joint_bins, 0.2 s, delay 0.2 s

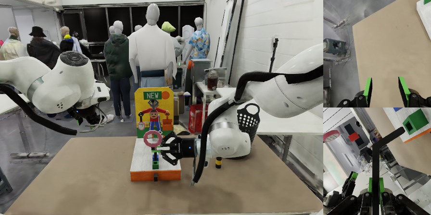R joints 26 -12 11 -149 125 130 -22, 381 25 187, 26 95 -18, -53 -1 -85, 13. L joints -16 -45 -10 -148 24 126 -18, 401 293 290, 55 25 -79, -14 -91 -38, 47. Camera -309 -14 611, 94 1 -34, 1 -100 -2

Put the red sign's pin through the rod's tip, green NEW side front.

128 128 128 128 128 128 128 0 135 121 136 118 113 143 101 145
